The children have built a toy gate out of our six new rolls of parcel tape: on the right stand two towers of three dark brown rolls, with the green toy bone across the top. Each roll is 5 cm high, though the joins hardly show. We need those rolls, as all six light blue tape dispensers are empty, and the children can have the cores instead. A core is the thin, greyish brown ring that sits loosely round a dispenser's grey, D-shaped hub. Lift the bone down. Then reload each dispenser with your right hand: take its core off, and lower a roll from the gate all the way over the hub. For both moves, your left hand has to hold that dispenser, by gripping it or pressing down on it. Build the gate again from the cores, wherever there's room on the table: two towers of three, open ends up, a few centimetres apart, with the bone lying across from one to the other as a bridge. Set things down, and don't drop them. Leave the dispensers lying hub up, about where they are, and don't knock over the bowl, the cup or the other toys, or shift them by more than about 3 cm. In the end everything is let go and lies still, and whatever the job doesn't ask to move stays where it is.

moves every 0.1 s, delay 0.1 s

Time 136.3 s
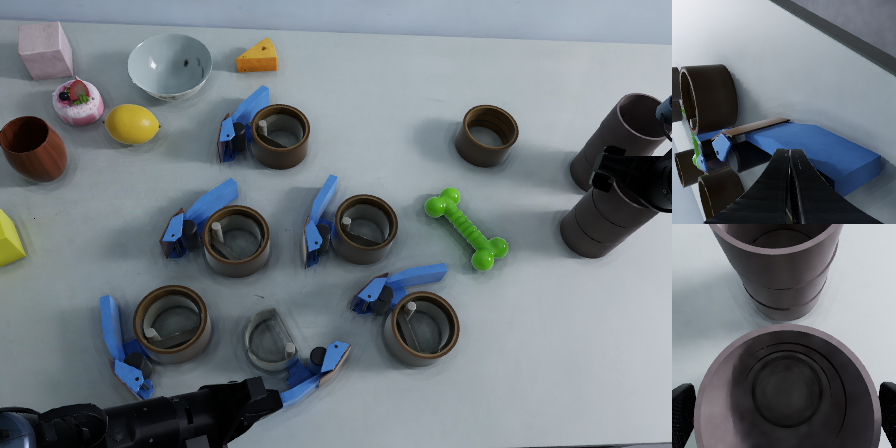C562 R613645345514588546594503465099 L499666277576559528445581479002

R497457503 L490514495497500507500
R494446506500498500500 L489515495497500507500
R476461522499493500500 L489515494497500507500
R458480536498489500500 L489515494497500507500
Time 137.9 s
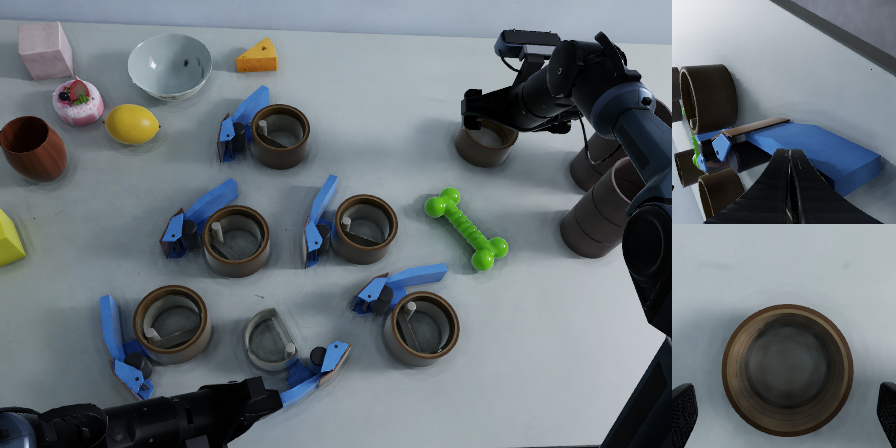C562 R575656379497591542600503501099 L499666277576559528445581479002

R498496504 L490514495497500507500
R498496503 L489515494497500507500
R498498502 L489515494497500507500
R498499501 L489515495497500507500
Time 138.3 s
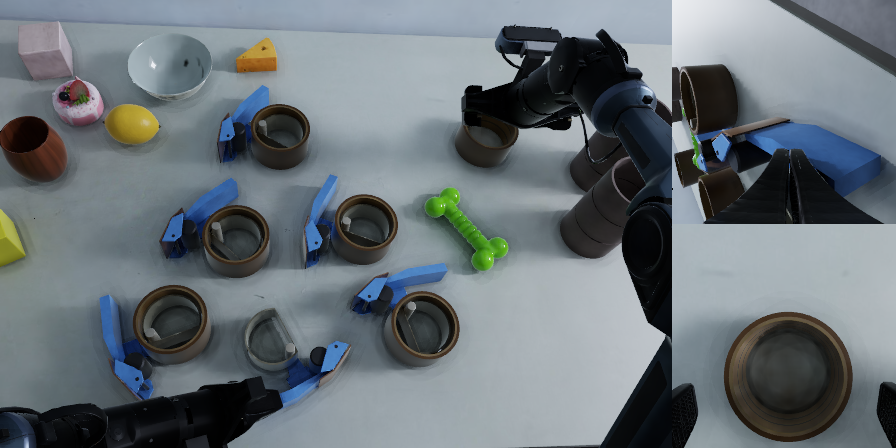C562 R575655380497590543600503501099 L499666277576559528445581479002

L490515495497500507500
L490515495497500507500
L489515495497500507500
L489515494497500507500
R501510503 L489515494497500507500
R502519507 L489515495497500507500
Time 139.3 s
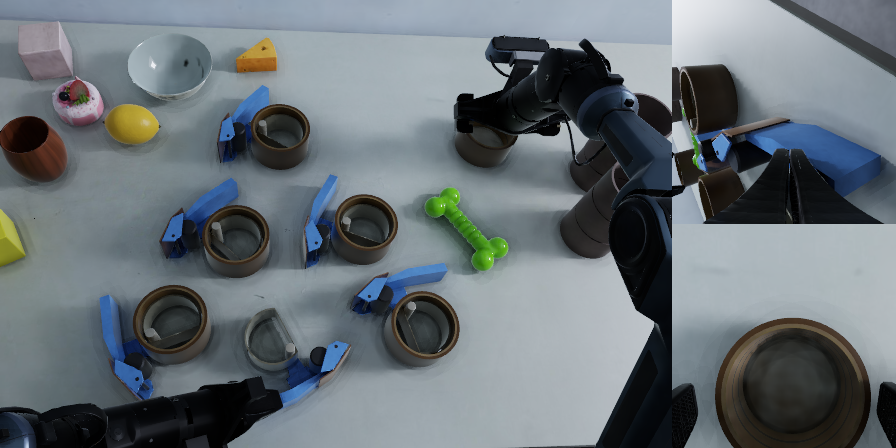C562 R574662382496590542600503502099 L499666277576559528445581479002

R502522500 L489515494497500507500
R502519499 L490515495497500507500
R502512499 L490515495497500507500
R502506499 L489515494497500507500
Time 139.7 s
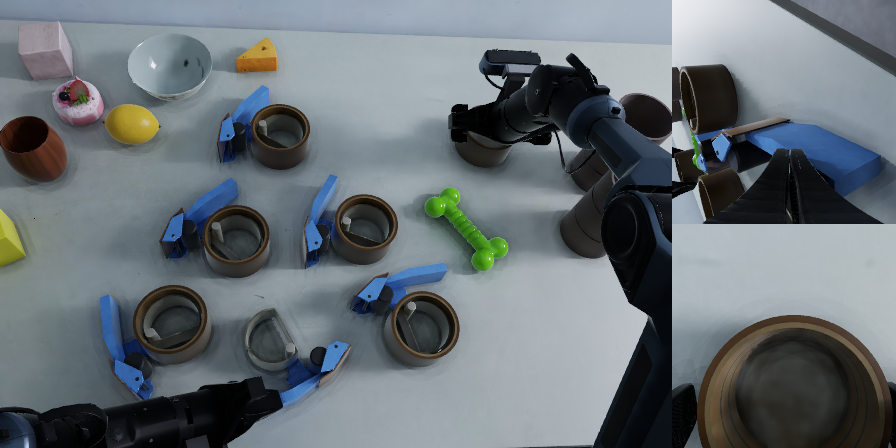C562 R574669383496590543600503502099 L499666277576559528445581479002

R502503499500501500479 L489515494497500507500
R502503498500501500479 L489515495497500507500
R502503498500501500489 L490514495497500507500
R502503498500501500491 L490515495497500507500
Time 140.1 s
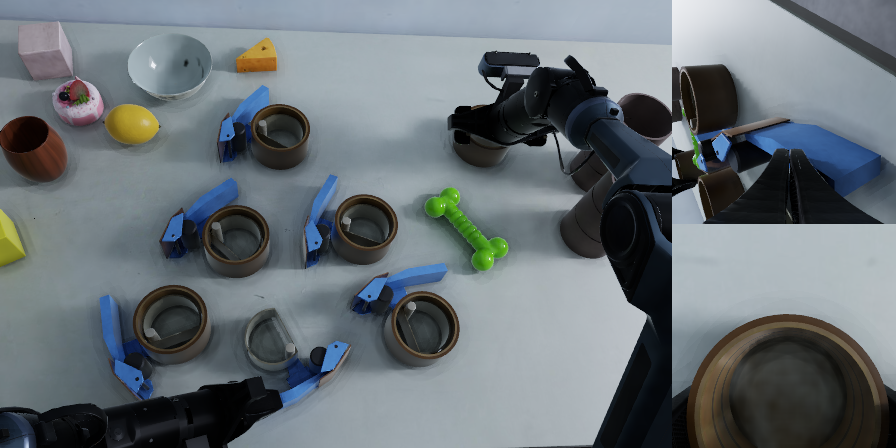C562 R574669383496590543600503502087 L499666277576559528445581479002

R502503498500501500491 L489515494497500507500
R502502499500501500491 L489515494497500507500
R501488498 L489515495497500507500
R500474497500500500490 L490515495497500507500
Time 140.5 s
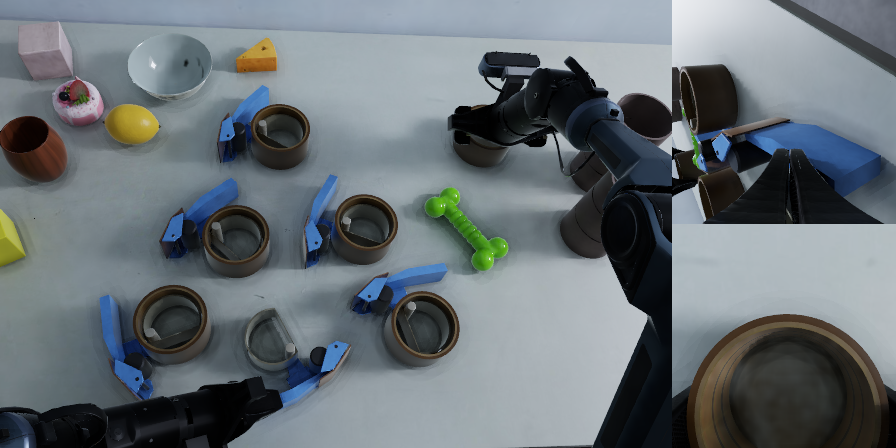C562 R574669383496590544600503502087 L499666277576559528445581479002

R487462483500491500490 L490515495497500507500
R474451471502483499490 L489515494497500507500
R458455459503474499490 L489515494497500507500
R446466451503469500490 L489515495497500507500
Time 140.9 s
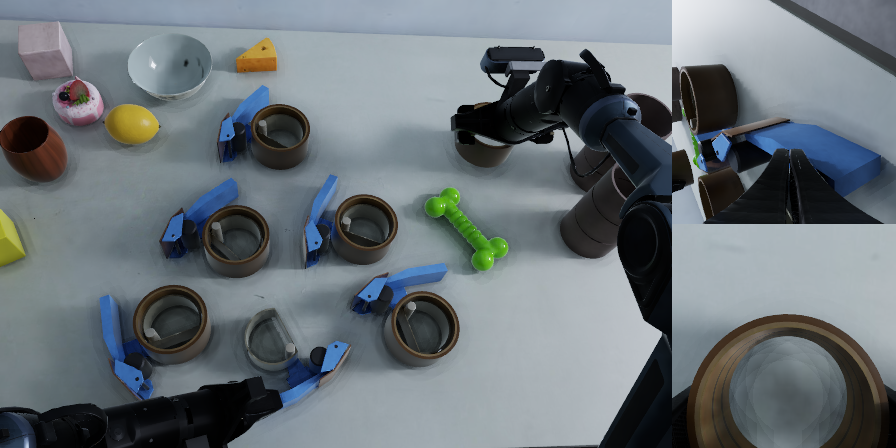C562 R571660376493590543599503511087 L499666277576559528445581479002

R442478446503466500490 L490515495497500507500
R442483445503465500490 L490514495497500507500
R443484447504466500490 L489514495497500507500
R443484448505466501490 L489515494497500507500
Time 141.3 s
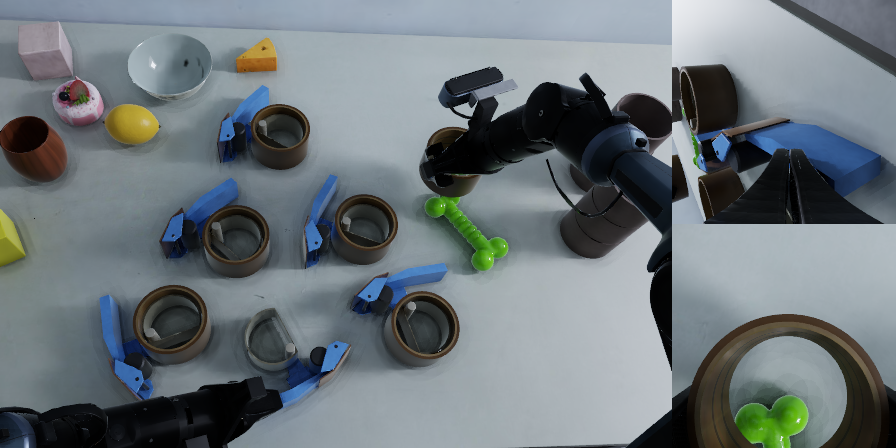C562 R553655357477590537589504546087 L499666277576559528445581479002

R443484448505466502490 L489515494497500507500
R443485447505466502490 L489515494497500507500
R443486446504466502490 L490515495497500507500
R443487444503466502490 L490515495497501507500
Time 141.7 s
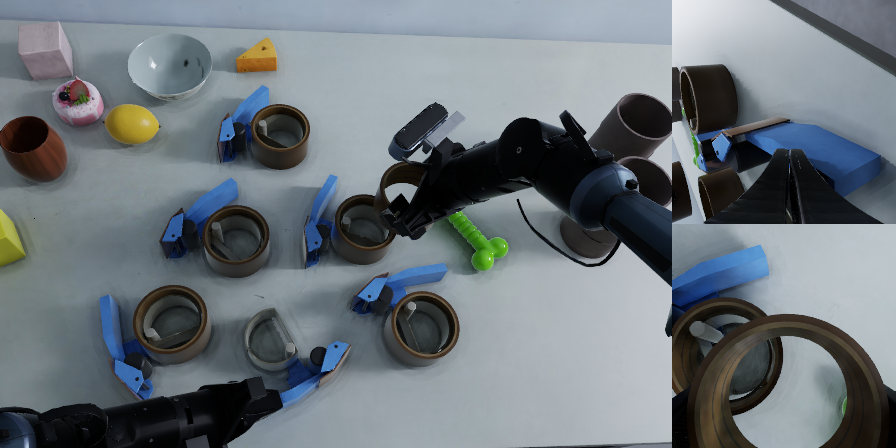C562 R534652339463588529566502575087 L499666277576559528445581479002

R443487442502465502490 L490515495497500507500
R443487441502465502490 L489515495497500507500
R444489441502465502490 L489514495497500507500
R444491441501466502490 L489514495497500507500
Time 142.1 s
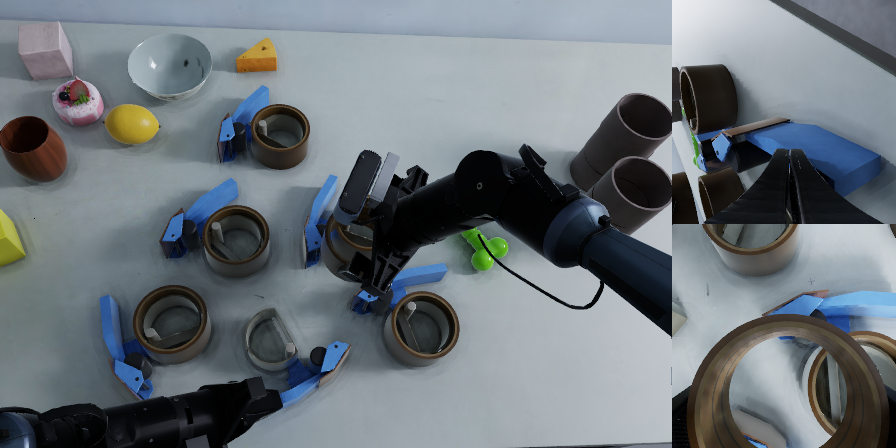C562 R516650320454587515533501594087 L499666277576559528445581479002

R445496441501466502490 L489515495497500507500
R446500441500466502490 L489515495497500507500
R458507456500474502490 L489515494497500507500
R469512469500481502490 L489515494497500507500
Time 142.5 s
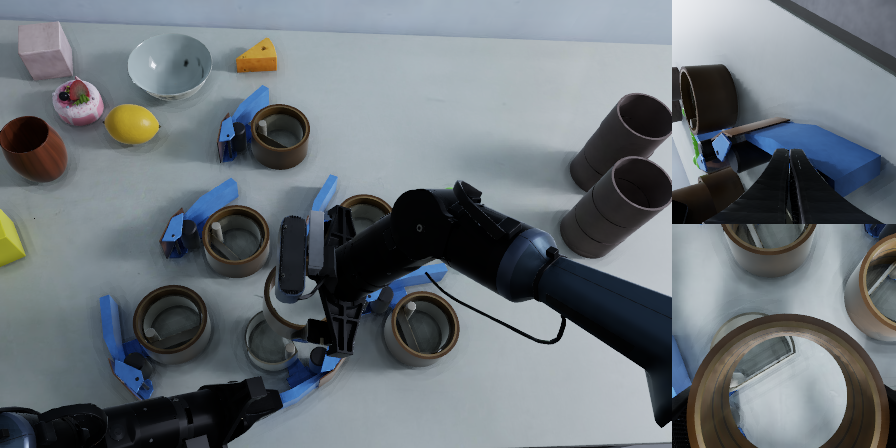C562 R500651300450587498497500600087 L499666277576559528445581479002

R482507485500490502490 L489515495497500507500
R490501494500495502490 L490515495497500507500
R495498498 L490515495497500507500
R497497499 L489515494497500507500
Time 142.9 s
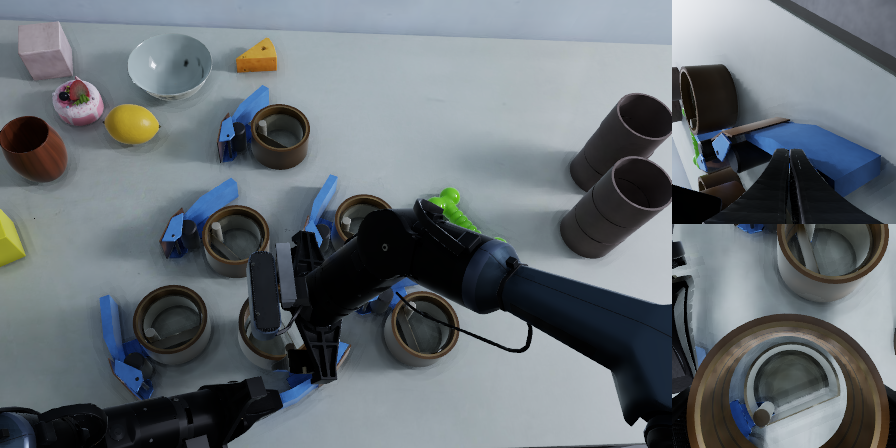C562 R495654294450586492486501599087 L499666277576559528445581479002

R497497499 L489515494497500507500
R497497499 L489515494497500507500
R498497499 L490515495497500507500
R498498499 L490514495497501507500
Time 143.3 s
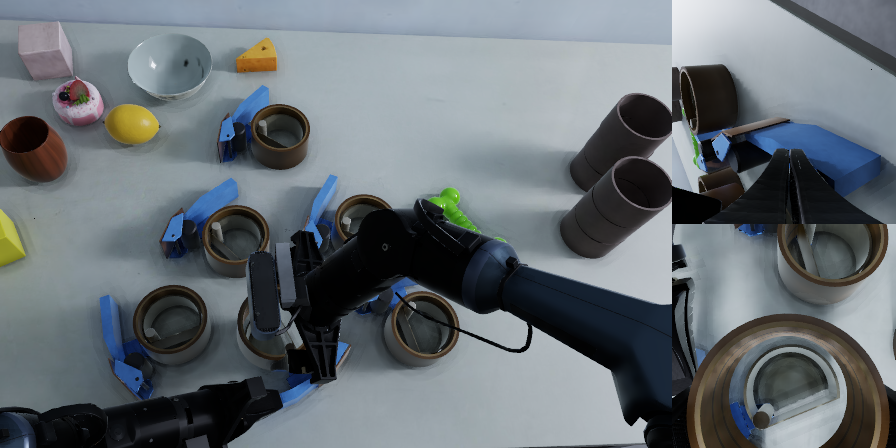C562 R495653294449586492485501599087 L499666277576559528445581479002

R499498500 L490514495497500507500
R499498500 L489515494497500507500
R499498500 L489515494497500507500
R499498501 L489515494497500507500
L490515495497500507500
L490515495497500507500
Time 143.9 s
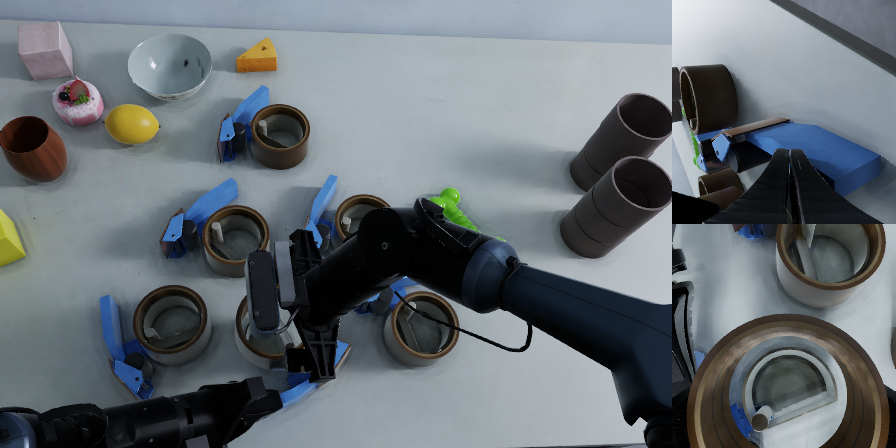C562 R494653295449586492485500599087 L499666277576559528445581479002

L489515495497500507500
L489515494497500507500
R502505499 L489515494497500507500
R503510499499499499490 L490515495497500507500
R503514499 L490514495497500507500
R504517498 L489515495497500507500
R504514499 L489515494497500507500
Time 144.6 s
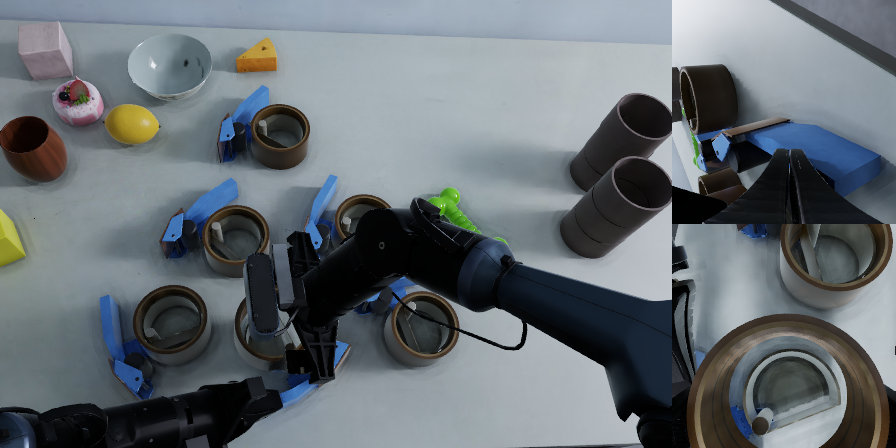C562 R494655294449586490483501599087 L499666277576559528445581479002

R504511500 L489515494497500507500
R505508501 L490515495497500507500
R506508501 L490515495497500507500
R506511501 L489515494497500507500
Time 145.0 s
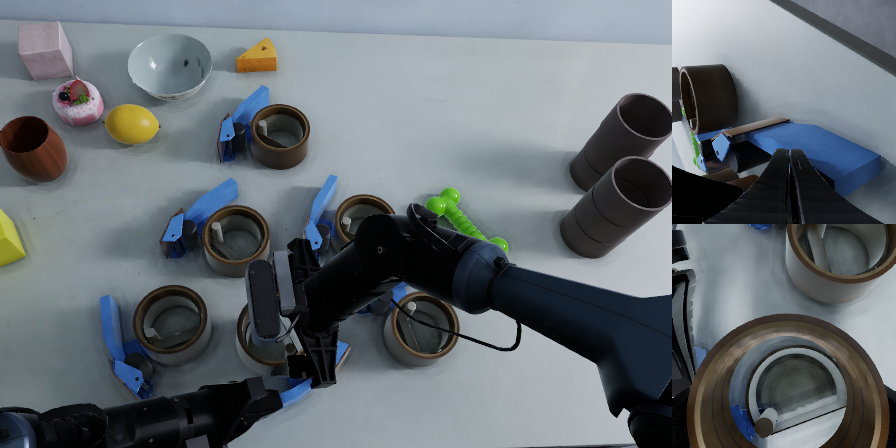C562 R495657293449586490482501598087 L499666277576559528445581479002

R505515501 L489514495497500507500
R503520501501501498490 L489515495497500507500
R502524502501501497490 L489515494497500507500
R501525502500502496490 L489515494497501507500
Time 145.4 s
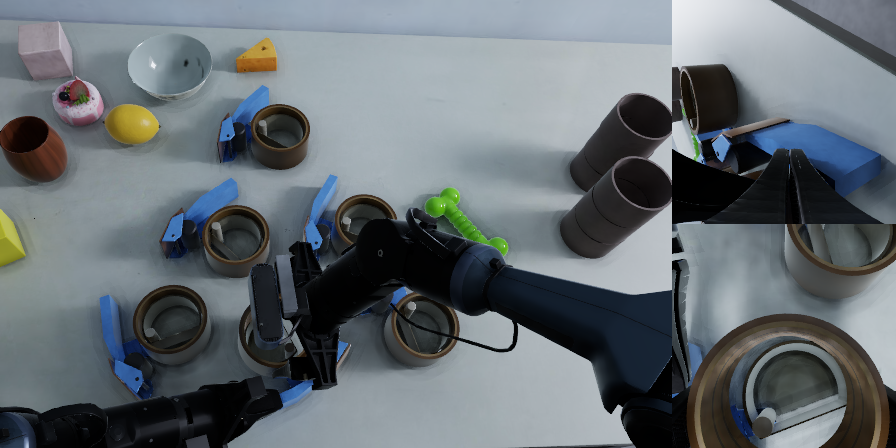C562 R494660294449585490482500598087 L499666277576559528445581479001

R502528501500502495490 L489516494497501507500
R503529500499501494490 L489516494497501507500
R503529499499501494490 L490515494497500507500
R502514499500501497490 L490514494498500507500
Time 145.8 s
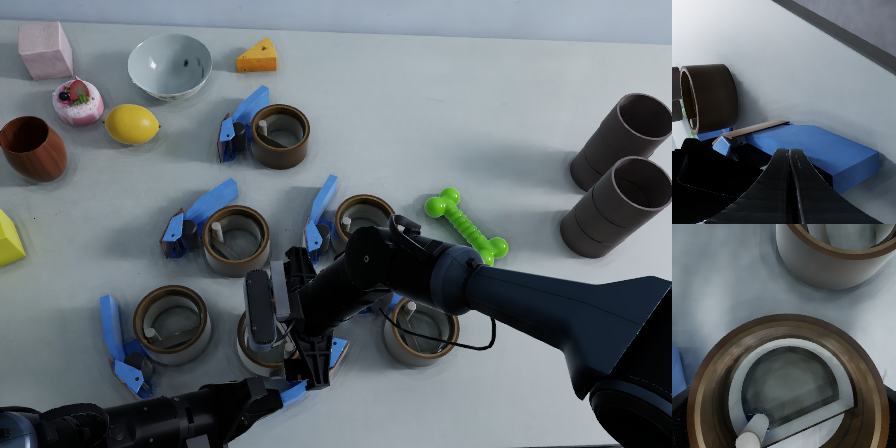C562 R494666295451587491484501599087 L499666278576559528445581479001

R502507499 L490514495498500507500
R503505499 L490514494498501507500
R503505498 L490514494497501507500
R503505498 L489515494497501507500
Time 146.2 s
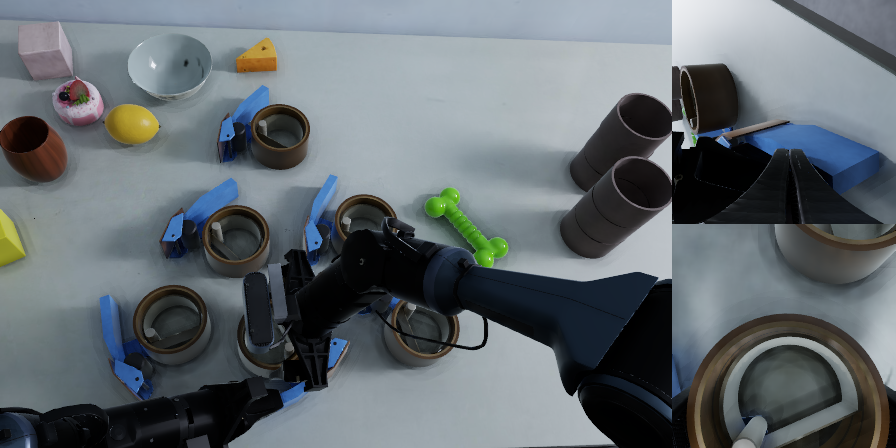C562 R494667295452587491484501599087 L499666278576559528445581479001

R503505498 L489515494497501507500
R503504498 L489515494497500507500
R502504498 L489515494497501507500
R502504498500500498514 L489514495497500507500
R502504498500500498513 L489514495497500507500
R503504498500500499509 L490515494497501507500
R503502499 L489515495497500507500
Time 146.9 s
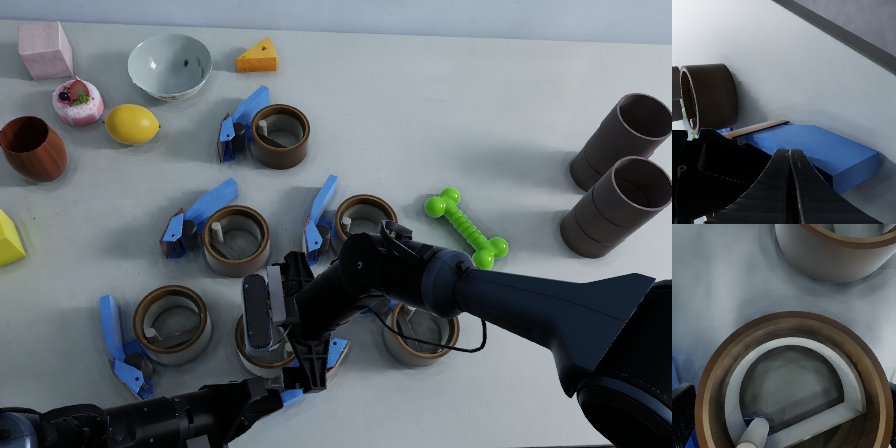C562 R494668294453588492484501599098 L499666278576559528445581479001

L489515495497500507500
L489515494497501507500
R501487499 L489515495497501507500
R501474499 L489515495497500507500
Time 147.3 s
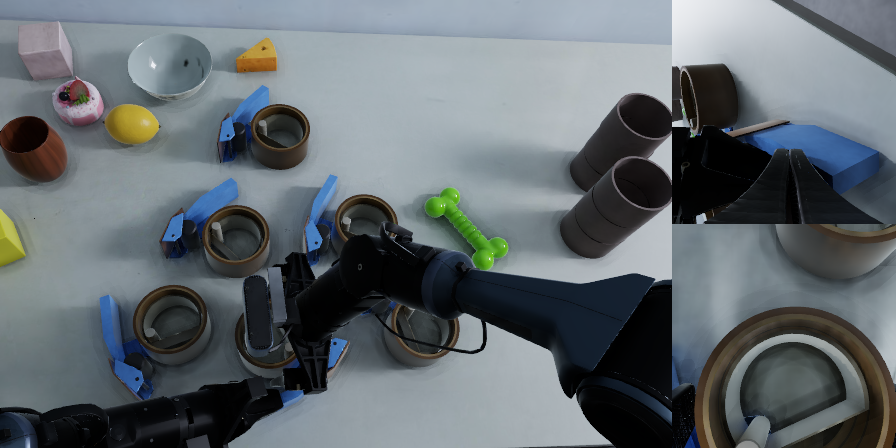C562 R494668294453588492485501599098 L499666277576559528445581479001

R504458501500501500500 L489503494497501507500
R505446503500502501500 L489491494497500507500
R525457515500511501500 L487477499498498506500
R546472526500520502500 L491461506500496501500
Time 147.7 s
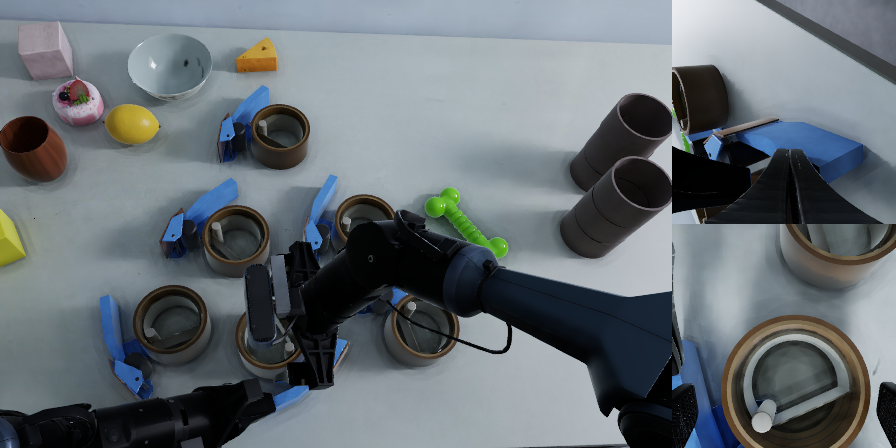C562 R496658294454588492486501599098 L496666276572564526440577477001

R562487535500526502500 L489453525504490492500
R568495536500528501500 L485453541507484487500
R568496537501529502500 L480460552510480484500
R567496538502529503500 L479465554512479483500
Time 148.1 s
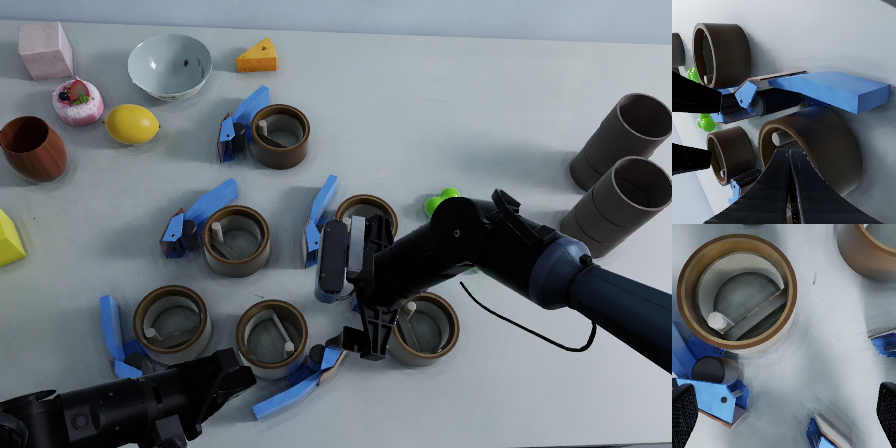C562 R515654305453588504513503599098 L490655284570561537446579472001

R568496539502530503500 L479469553514479483500
R568496539502529502500 L479470553515479483500
R568497539502529502500 L483475545513483487500
R568498538503529502500 L486479536511487490500
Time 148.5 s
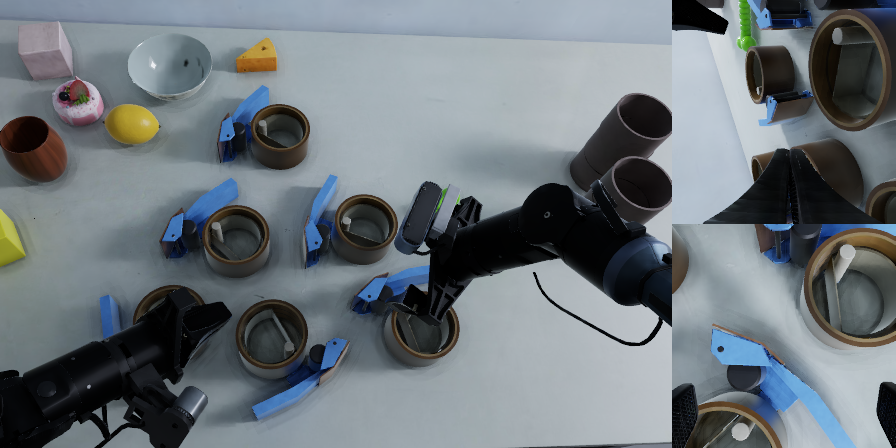C562 R538655318456588519545503589098 L483648300567545559465589472001

R567503537503528502500 L492485522508492493500
R566508536502527502500 L497488512506496495500
R553511530501522501500 L499491506504498497500
R541508525502518501500 L500492504503499498500
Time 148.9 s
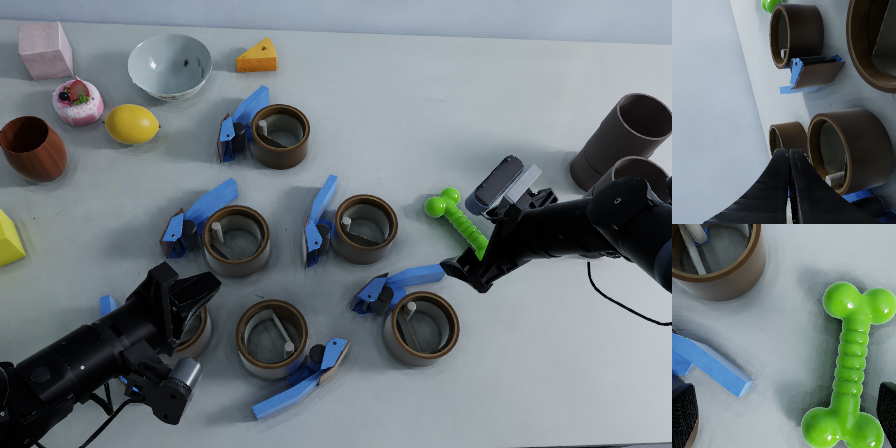C562 R559657329463587533570504571098 L480645307564538567472592474001

R524502518502510501500 L500492504503499498500
R512498513502505501500 L500492504503499498500
R505495509502502500500 L500493503503499498500
R503495507 L500494502
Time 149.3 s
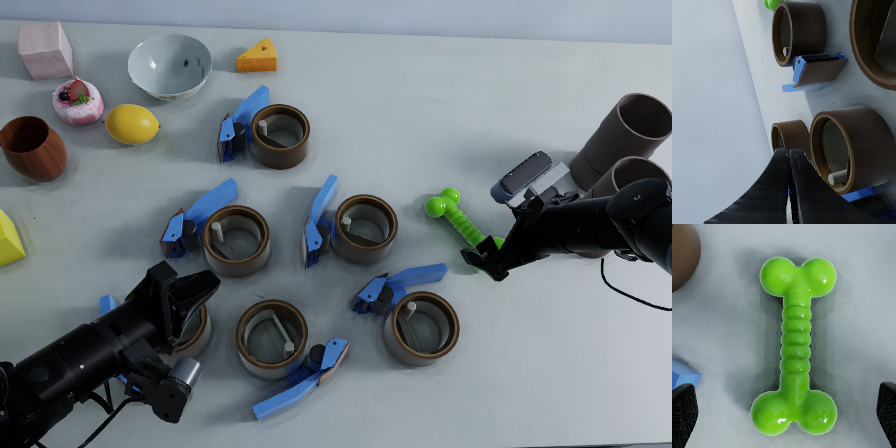C562 R567660333466587536578504563098 L480645307564537567472593475001

R502495507 L501495501
R502495507 L501498500
R502496505
R501498503
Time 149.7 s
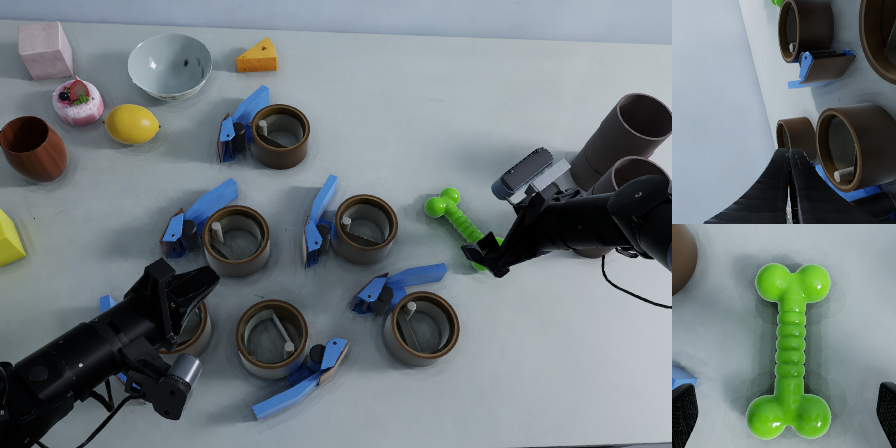C562 R567659334466586537578503563098 L480644308564536569473593476001

hold
hold
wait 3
R495506508501502500460
R489512516501503500460
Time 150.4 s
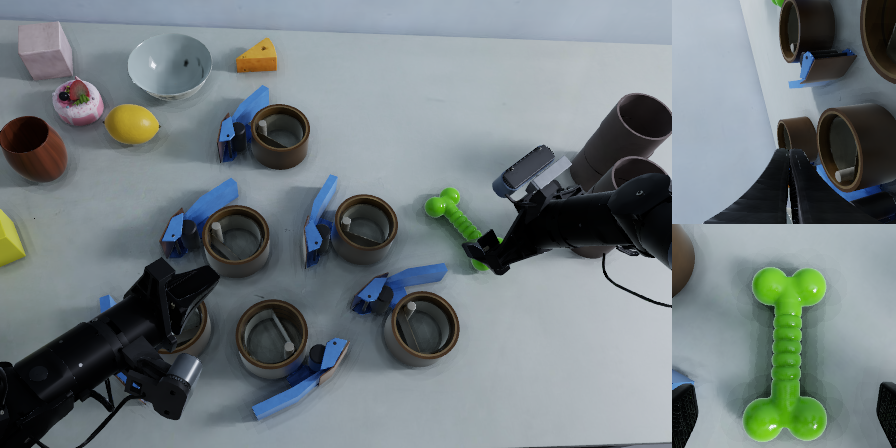C562 R567659335467586538578503562092 L480644308564535569473593476001

R485519521501504500460
R482522521501503501477
R487524514501502501489
R492524508
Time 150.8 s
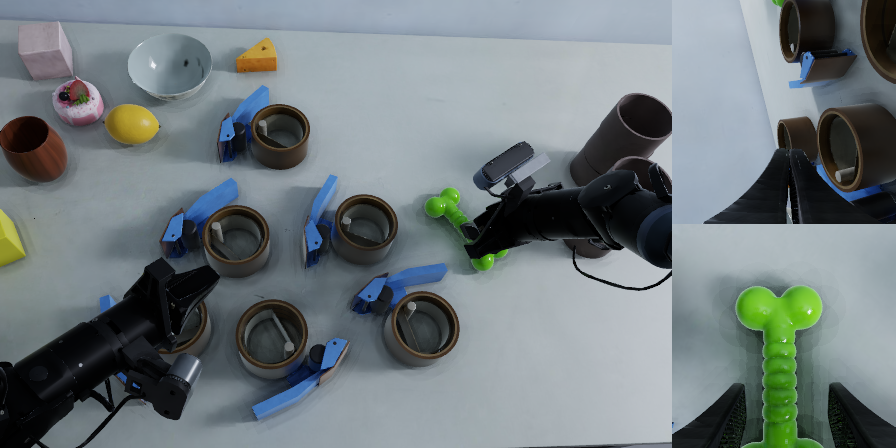C562 R564665341468586540581503559043 L480644308564535569473593477001

R496520503
R497517499
R496512496
R496507495
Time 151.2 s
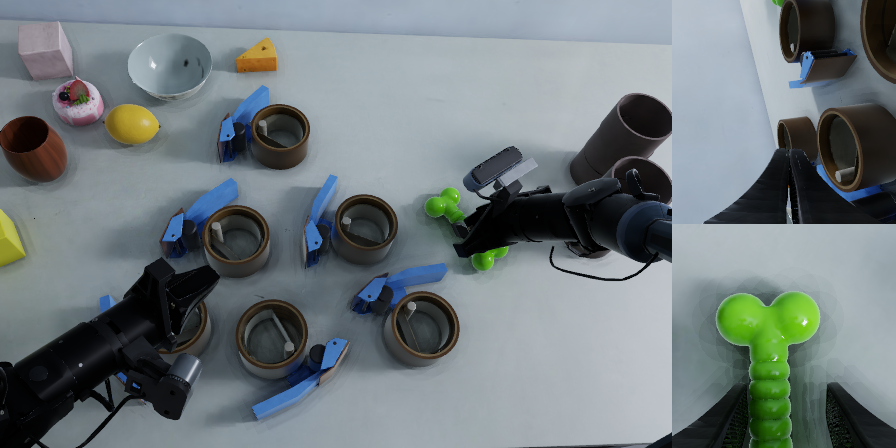C562 R563671344468585542582502557042 L480644308564535569473593477001

R496504495499499500470
R496503495499498500470
R498503495499499499483
R499503495499499499490
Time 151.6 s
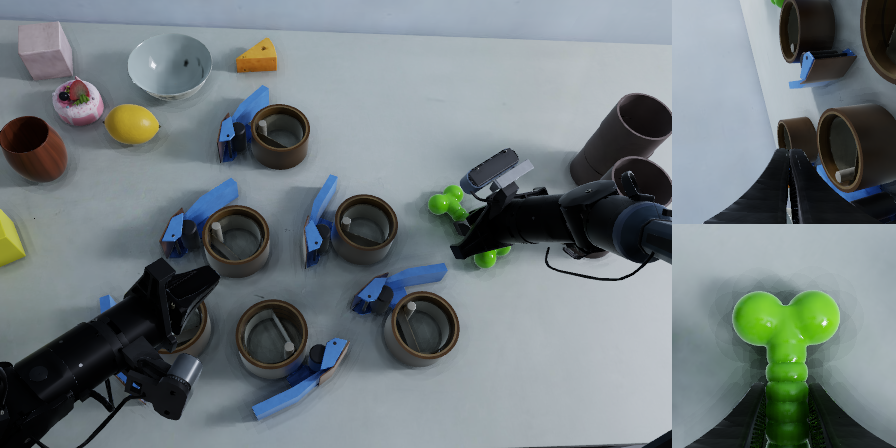C562 R562671344468585542581502558022 L480644308564535569473593477001

R499503496499499499490
R499503496499499500490
R500490496
R500477496
R507459498499503500490
R513444503501507501490
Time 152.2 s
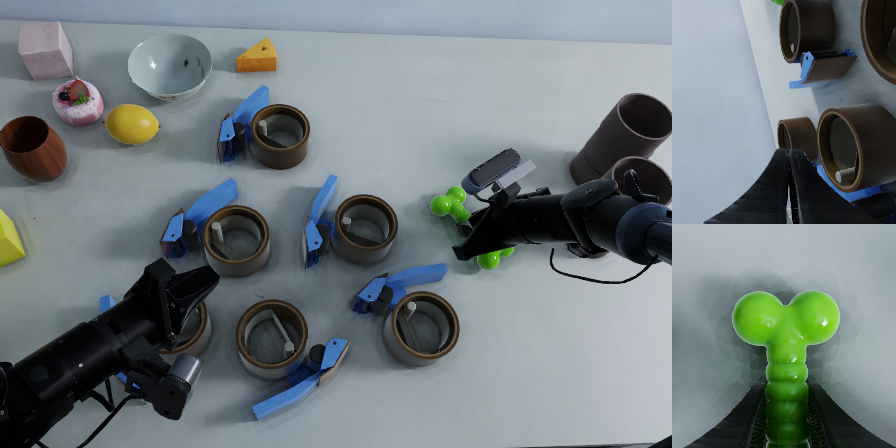C562 R563669342469586540582502558022 L480644308564535569473593477001

R527433511502514501490
R540430514502520501490
R550432516501525501490
R554434515501527501490
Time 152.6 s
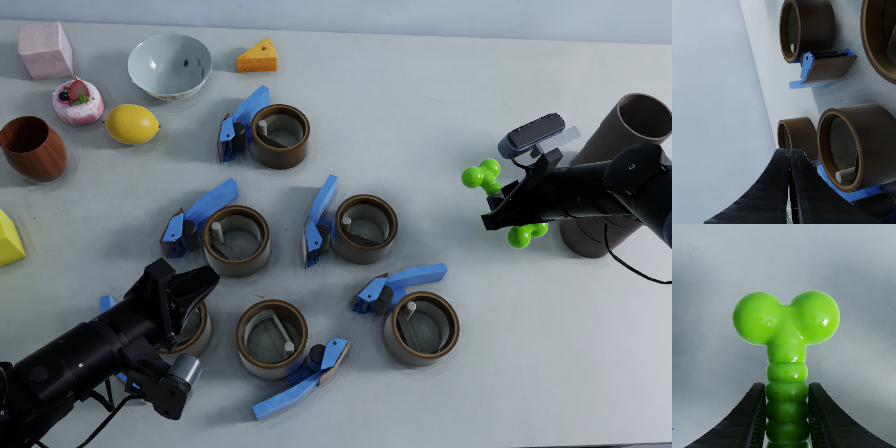C562 R571652345475586544589503546022 L480644308564535569473593477001

R558439516501529500490
R560443516501530500490
R562457516501531500490
R563472516501532501490
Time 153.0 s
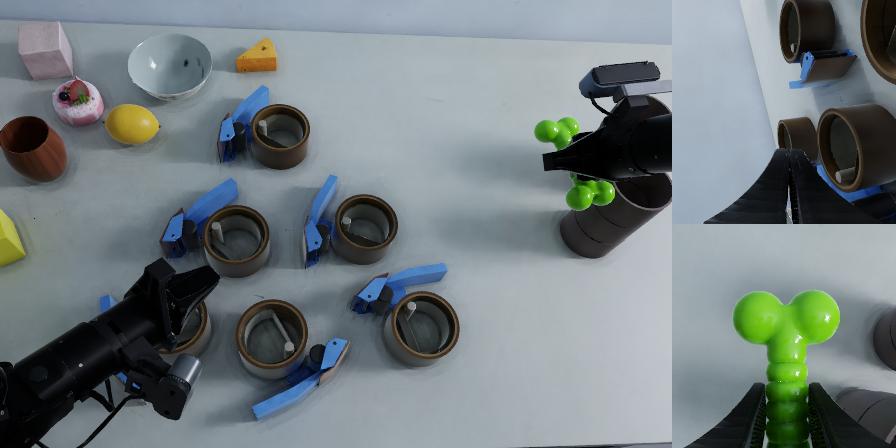C562 R590635351490586549599503516022 L480644308564535569473593477001

R562488516500531501490
R561496516500531501490
R551497514500525500490
R541496511501520500490
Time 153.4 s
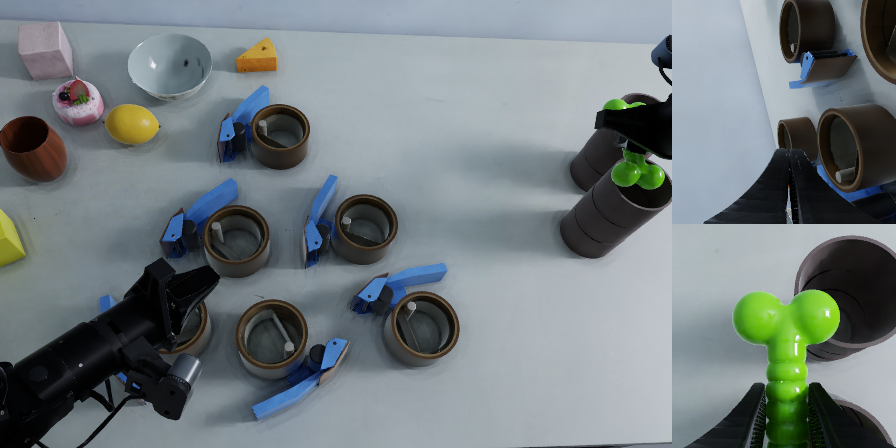C562 R609633356506587549598504482022 L480644308564535569473593477001

R525493508502512499490
R513491505502506499490
R507490503502503499490
R505489503502502499490
